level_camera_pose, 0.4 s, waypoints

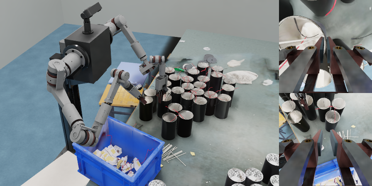R 23 1008 1390, 46 81 36, 60 1 -80, 16. L 144 1185 1641, -1 100 0, -72 0 -69, 5. Camera 1347, 0 56 83, 100 0 0
R506752598546581536560501420016 L536796660499600500428500431005

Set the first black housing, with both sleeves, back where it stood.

R506752598547580537560502420018 L536797660499600499427499432000
